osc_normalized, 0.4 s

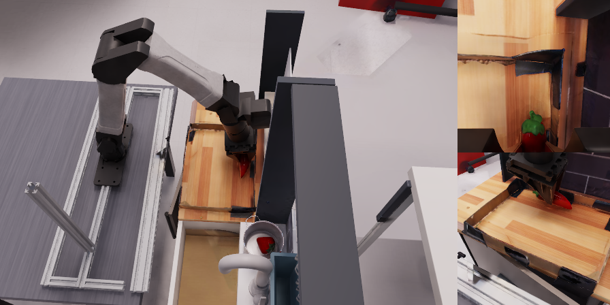R 358 -1 21, 19 20 -96, 98 1 19, 24. Camera 341 -543 934, -2 53 -85, 100 6 1

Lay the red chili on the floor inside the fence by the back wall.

[0.002, 0.002, 0.019, -0.004, 0.001, 0.000, -0.18]
